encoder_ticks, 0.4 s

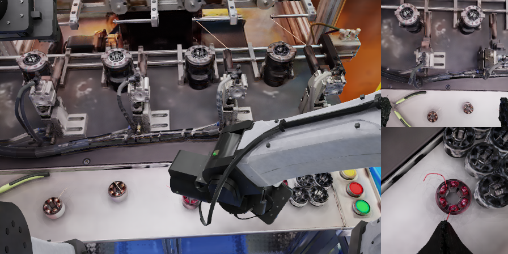R joints 64 91 44 -57 34 113, 166 -100 41, 41 -43 -80, -72 -70 1, 2. L joints 12 76 100 -84 7 9, 276 263 320, 50 -1 -87, 0 -100 2, 94. Camera -117 56 622, 60 -3 -80, -6 -100 0
2774,3088,2554,1400,2433,3331,2,2184,2918,3182,1095,2126,2155,94

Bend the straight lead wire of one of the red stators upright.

2618,2978,2556,1431,2224,3200,0,2184,2918,3182,1095,2126,2155,94
